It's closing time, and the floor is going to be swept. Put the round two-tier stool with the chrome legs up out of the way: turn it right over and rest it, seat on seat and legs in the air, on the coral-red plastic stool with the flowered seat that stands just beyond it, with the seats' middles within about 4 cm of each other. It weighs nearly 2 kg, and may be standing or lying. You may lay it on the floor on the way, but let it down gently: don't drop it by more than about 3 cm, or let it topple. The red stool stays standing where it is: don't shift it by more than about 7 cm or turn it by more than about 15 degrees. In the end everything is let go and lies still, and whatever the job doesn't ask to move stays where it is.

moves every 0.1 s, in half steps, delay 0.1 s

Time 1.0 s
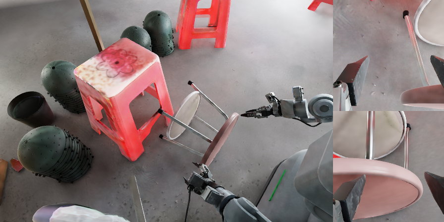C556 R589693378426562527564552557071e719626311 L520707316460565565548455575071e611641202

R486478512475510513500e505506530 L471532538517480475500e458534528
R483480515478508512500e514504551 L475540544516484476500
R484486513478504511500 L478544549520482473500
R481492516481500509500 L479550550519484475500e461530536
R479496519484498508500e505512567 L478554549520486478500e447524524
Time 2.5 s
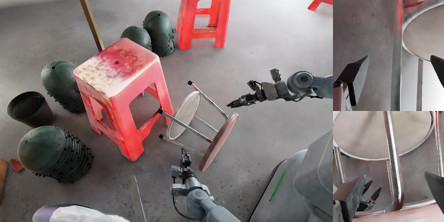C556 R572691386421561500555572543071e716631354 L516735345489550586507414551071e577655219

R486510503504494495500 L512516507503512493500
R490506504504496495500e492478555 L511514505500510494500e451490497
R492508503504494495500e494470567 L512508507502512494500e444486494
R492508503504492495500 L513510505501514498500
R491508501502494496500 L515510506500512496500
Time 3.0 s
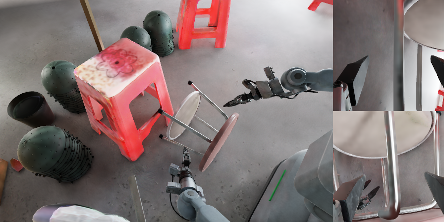C556 R568693388423564498555567550071e713626368 L520738348502548588508412547071e566654220

R490506504502496494500e486488540 L516510504500510494500
R491508505504496495500e485482546 L511506505502510494500e451486504
R494504504 L506506502501506498500e458486498
L503506499
L506502502
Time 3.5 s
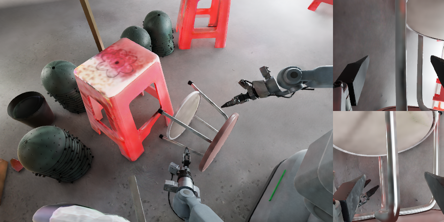C556 R567694388425567497555565553071e710625375 L522739349510547588508412546071e558652221

hold
hold
R483516499500500500464 L504510521500500500464
R470528500500500500464 L506520537500500500464
R467530497498500499473 L508520542501502498474
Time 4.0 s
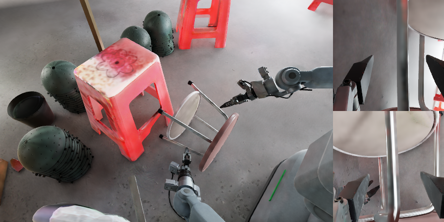C556 R564696388425566497555564553053e709626375 L523741351510547588508412546052e558653223

R480518501500500500491e481504520 L502512522501500498492e475498520
R485514500e486496524 L498510516e473494513
R485516500 L505516515
R482514497 L505512519
R486512498 L504508517
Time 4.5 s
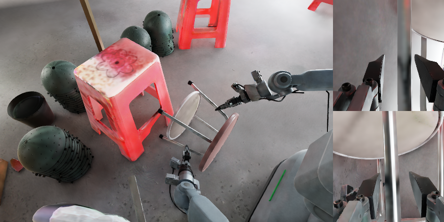C556 R559701388425567497555564553035e703630378 L524744357510547588507412546035e554654229

R488510497e488502512 L501508513
R490510498e487498516 L501508513e481496514
R489510500 L502508516e478494512
R489510500 L502508512
R492506499 L500506506
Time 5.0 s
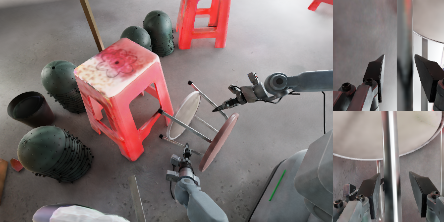C556 R557703388426567497555564553035e701631379 L524746361510546588507411546035e552654233

R496502498
hold
hold
hold
R498500499500500500465 L502498501500500500465
R498500499500500500465 L500498500500500500465
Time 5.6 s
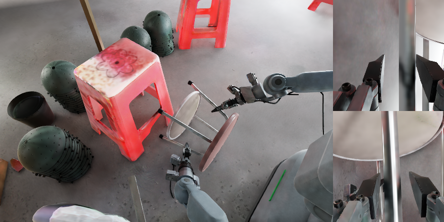C556 R556704388425567497555564553030e700632379 L524746361510546588507411546030e551654234

R500500500500500500476 L500500500500500500477
R502502501501500498483 L500504496500500500482
R502502501501500498483 L500504496500500500481
R502502501500500500483 L501504498498500499481
L501502498
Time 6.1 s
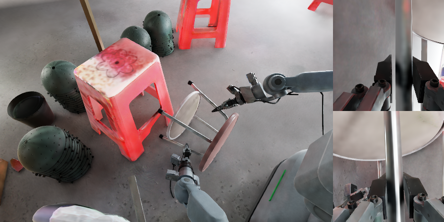C556 R555703387425566497555564553018e700632379 L524745362510546588508411545019e552654234

hold
R502484501 L500486500501500503490
R504468500502500501490 L500470500
R501436498508496506490 L498442504509496504490
R491406501513494510490 L490414513515492506490
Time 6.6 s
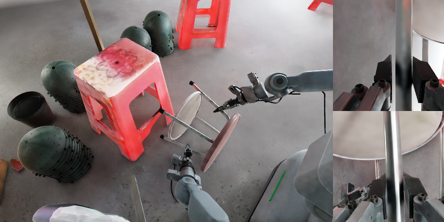C556 R558702387427568496556563554018e701630380 L526744361510547588509412547020e552653231

R481374503521490513490 L486390524524488505490
R480360501527486513490 L487380527529484508490
R480354496531480513490 L489378528534482507490
R480354492534478512490e505440545 L489380528534480507490
R476356490534478512490 L486382529534480507490
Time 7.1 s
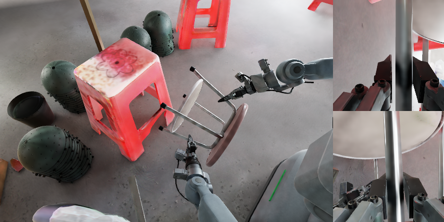C556 R558677386424565501546553571018e705619386 L526722365498530595510405530020e558653222

R474358489536478513490 L483382530534480507490
R474360489535478515490 L481382531531482509490
R475360487535478515490e492442540 L479380530530482510490
R476360486537478515490e490438539 L475374529529482514490
R475362483536478517490 L473374528527480513490e541514517
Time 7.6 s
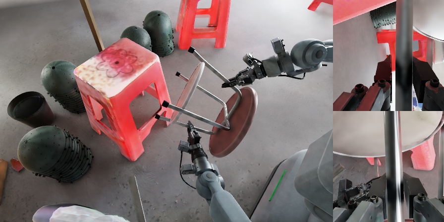C556 R554649385420560504528531591018e705606396 L523697372480506598514401509019e567655221

R476366486534478518490 L468370526525480513490e539514520
R476364486533480520490e495444524 L463364526524482514490
R475366487532480522490e495442522 L460360524524482516490
R477372488530480521490 L458362524523482518490
R477378493528482522490 L454362522521484517490
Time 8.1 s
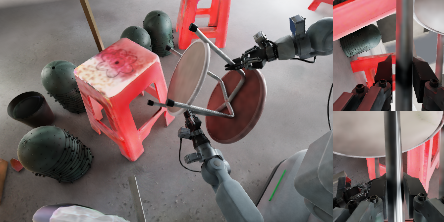C556 R550622382413549505509507599018e703593402 L515670377465487593526403496019e573657226

R476380495525484523490 L451362519518484518490
R475386498523486523490 L446362516518484520490
R474390505521486524490e494480508 L446362516518484520490
R471396507520488525490e494480508 L442364515516484519490
R470400509517488527490 L441366512513486521490
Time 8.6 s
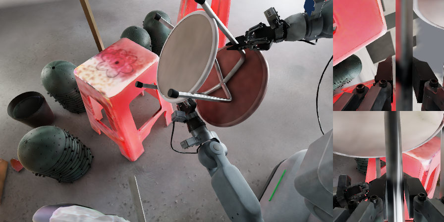C556 R545599383406535501496488599018e702589403 L503643382456471585541409490018e570659234

R469406511515488526490 L437368511512486522490e442494536
R466410514513488527490 L433368509512486524490e434490540
R468426515509490525490 L442386509508488523490
R472440516506494522490 L449404507505490519490
R475446513505494519490 L455414505504492517490
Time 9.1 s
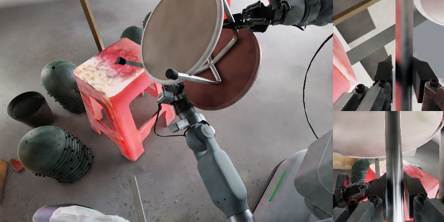C556 R537582386402518495491476597018e698593406 L489619386453460579556418492019e558658243

R482456506502494516490e486506507 L470430500505494513490
R479460509502494516490e484508508 L467430501505494515490e455484514
R472462515501494518490 L457428504504492517490e446478516
R467456517502494522490 L450414505502492520490
R478462511502496516490 L469432502503496514490
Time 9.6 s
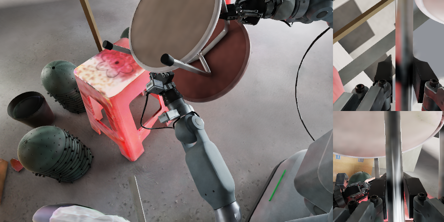C556 R531576390401506491489473596018e692599407 L478607387453456576565424497019e548654247

R477470514499496517490 L466438503500496515490
R466470520498494521490 L455432505499494519490
R459470526495494522490 L444422505500492522490
R473474517498496516490 L462436502502494516490
R470482520495496517490 L460442503498494516490
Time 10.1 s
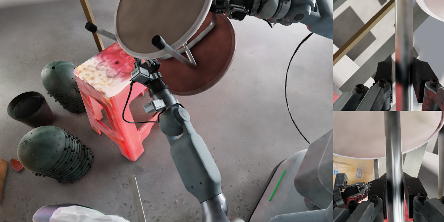C556 R523573395401493487489474596018e683608408 L467598390454454576573432503019e539649251

R457488526492496520490 L448440506494494519490
R448492532488496523490 L436434508493494523490
R467488523493496517490e452542491 L462444504497496518490
R464494524491498516490e451544488 L463452506495496517490
R455500529488498519490 L454458511491496518490
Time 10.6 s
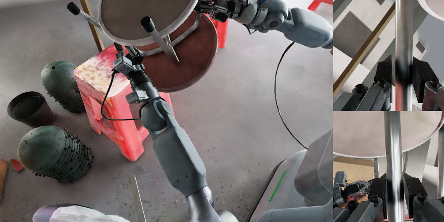C556 R513575401403480485489479597018e671619407 L454592392455455577581442513019e530643255

R445510534485496522490 L443454513489494521490
R464502524491498516490 L464458509494496515490
R464504524490498513490 L468464510495498513490
R458506524487498516490 L462466514491498516490
R447516528484498517490 L451466514488496519490
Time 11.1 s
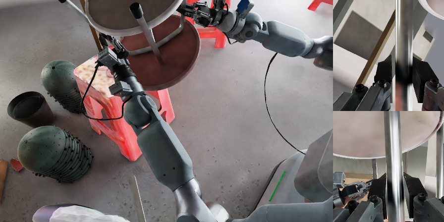C556 R501581408407467486489489599018e658628403 L441590395456460580585453523019e522636259

R466504519490498513490 L470468509493498512490
R466506520491498511490 L471472512493500512490
R458508524488498514490 L465472518492500514490
R448518526485498515490e421526467 L454474518489498515490e478466537
R466504519489498511490e445516475 L473472513495498511490e489478528
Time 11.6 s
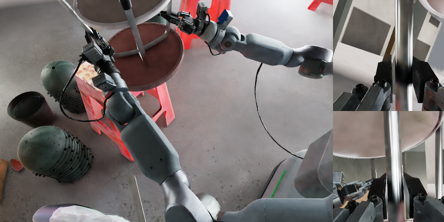C556 R490590413410458489488499599018e644634397 L430592398458466584589465531019e516629263

R467504521491498511490 L474474515498500510490
R460504524491498516490 L467474521495500511490
R451512525489500515490 L459478522495500513490
R465502518492500510490 L472478516498500510490
R472498516496500509490 L477478514501500509490
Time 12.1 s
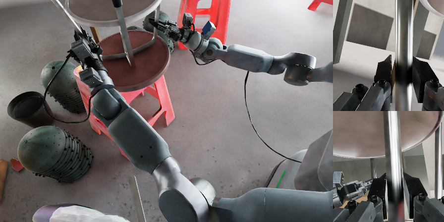C556 R479599418413451492486508599018e628637391 L419595402458471586590474535019e513622270

R474492515498498510490 L481472514503502508490
R472490515499500508490 L479474513503502508490
R478486512499500508490 L485472511503500508490
R483484510501500509490 L491470511504500506490
R487480510501500509490 L494468510506502507490
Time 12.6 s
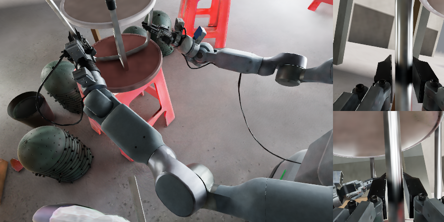C556 R472605421415448492485509598018e617634388 L413598404458472586590478537019e511616278

R490478509500500506490 L496466509506502507490
R491478507500500506490 L496466509504502506490
R491478507499500508490 L496464509504502506490
R491478507499500508490 L496464509504502506490
R494474504500500506490 L500464506507502505490
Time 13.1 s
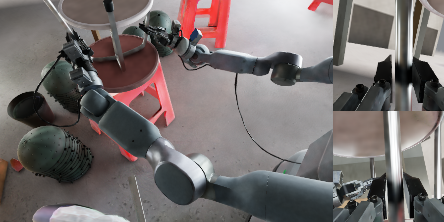C556 R470607422416447492485509598018e612632387 L410599405459472586591480537019e511612282

R498470504501500507490 L504462506507502505490
R502468501501500507490 L507462505505502504490
R502468501501500507490 L507460505505502504490
R502468501500500506490 L507460503507502505490
R500468500 L507460503507502505490
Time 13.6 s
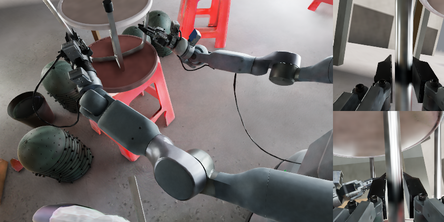C556 R469607422416446492485509598018e610631386 L410599405459471587591480537019e511611284

R501474498 L505468504
R501484498 L505482504
R501492498 L504490502
R499496497 L504496502
L504498502
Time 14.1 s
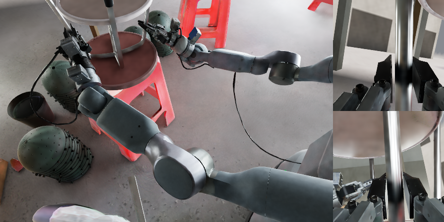C556 R469603423417445492485509598018e610631387 L410595405460469586591481536019e511610284

hold
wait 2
R499512497 L502512501
R499520497 L502520501
R498524499 L501526503
R500522500 L500524504
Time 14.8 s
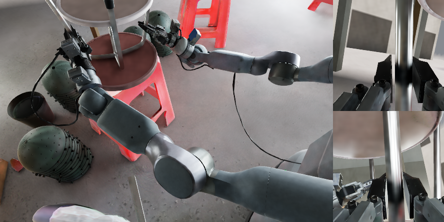C556 R469605423417444492484509598018e609631386 L410596405460468586592481536019e511610285

R500514500 L501514503
R500512500 L501512503
R498514499 L501514503
R498518499 L501518503
R498516499 L501516503
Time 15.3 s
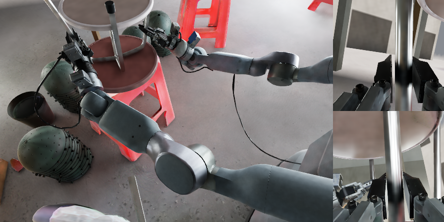C556 R469608423418444492485509598018e608630385 L410599405460467586592481535019e512610287

R498514499 L501514503
R499514497 L501514503
R501512498 L501514503
R501512498 L501514503
R501512498 L501512503
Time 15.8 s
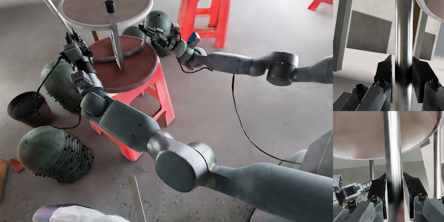C556 R469608423418443493485510598018e607630385 L410599405460467586592481535019e512609288

R501512498 L501512503e499506493
R501512498 L501512503
R500510500 L502512501e499506493
R500510500 L502512501e500508494
R500510500 L502512501
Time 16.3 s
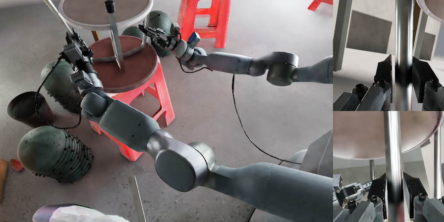C556 R469608423418443492485509598018e607630385 L410599405460467585591481535019e512609288

R500508500 L501512503
R500508500 L501512503
R500506500501500498540 L501512503496500498540
R500506500501500498540 L501512503496500498540
R499504502500500500538 L500512500498500499537
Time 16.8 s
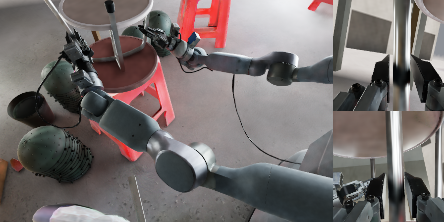C556 R469609422418444492484508598032e607630385 L411598406461467586592481535033e512609287

R500500504500502500519 L490520492496498498517
R500498506500502500507 L492512492498498499505
L495506496
L497506497
L499504497
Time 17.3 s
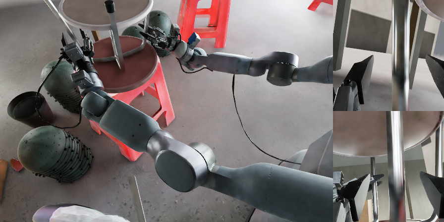C556 R469609422417444492484508598060e607630385 L411600406460468586592481535060e512610287

hold
R523516503 L510510476
R542528504 L518516456
R547536506 L524520452
R528520501 L522506479
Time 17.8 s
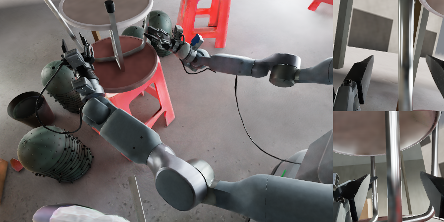C556 R474613423417444492485508598061e611633385 L412603400459469586591481536060e512616278

R520512498 L519498486
R522512498 L515502480
R523516501 L511508474
R519514501 L510506480
R515508500 L510502487
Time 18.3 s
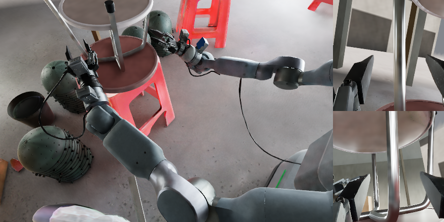C556 R480616424417444492485508598061e617636386 L416605395460468586592481535060e513622269

R515508500 L508500486
R515510500 L506502485
R515510500 L506502485
R513508501 L505502487
R507504499 L503502493
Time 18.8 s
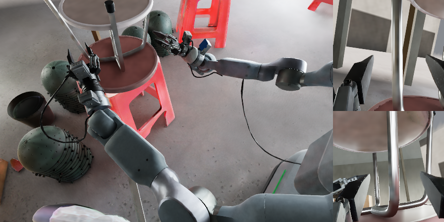C556 R483619424417444492485508598061e619638386 L418606392460468586592481535060e513624265

hold
hold
hold
hold
hold
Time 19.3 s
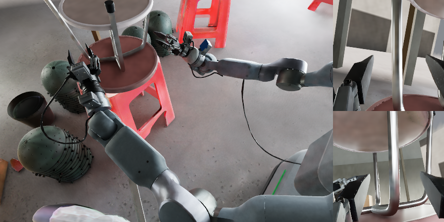C556 R483619424417444492484508598061e620638385 L418606391460468586592481535060e514625264

hold
hold
hold
hold
hold
